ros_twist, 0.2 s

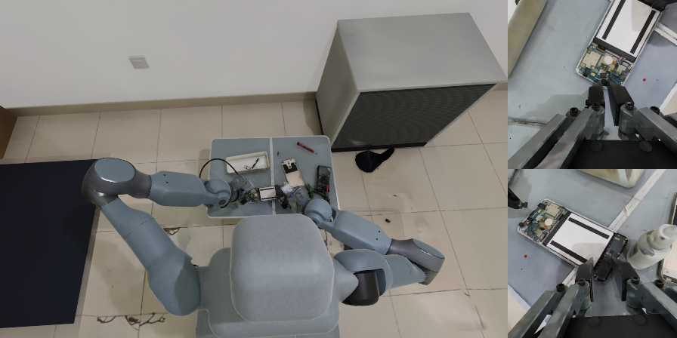R 376 -87 22, 51 39 -77, 61 -80 0, 23. L 374 51 41, 23 -35 -91, -84 -54 -1, 8. Camera -5 34 1202, 40 -1 -92, -6 -100 -1

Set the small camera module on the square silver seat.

right_twist: {linear: {x: -0.011, y: -0.006, z: -0.033}, angular: {x: 0.00, y: 0.00, z: 0.00}}
right_gripper: {position: 0.022}
left_twist: {linear: {x: 0.014, y: -0.019, z: -0.041}, angular: {x: 0.00, y: 0.00, z: 0.00}}
left_gripper: {position: 0.000}
